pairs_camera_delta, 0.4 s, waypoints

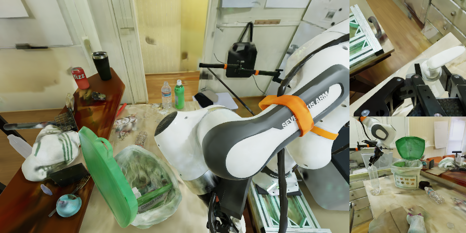R 164 287 434, 54 79 27, -53 58 -62, 31. Camera 727, 0 -73 -68

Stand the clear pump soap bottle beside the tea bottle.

position x=-16 y=-33 z=-18 rotation rx=+0.0 ry=-0.1 rz=-0.2 grip=-31
